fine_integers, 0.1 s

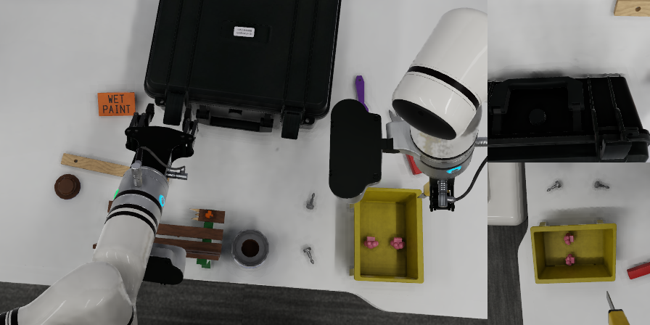R 330 -217 243, 0 -28 -96, 100 6 -2, 16. L 403 133 161, 81 -3 -59, 3 100 0, 49. Camera 156 3 975, 23 2 -97, 10 -99 0
33019,-21668,24302,20078,21325,-3069,1578,40291,13286,16094,317,21976,-188,4897

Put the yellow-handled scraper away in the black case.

33021,-21674,24313,20080,21319,-3058,0,40576,13237,15755,315,21980,-173,4988
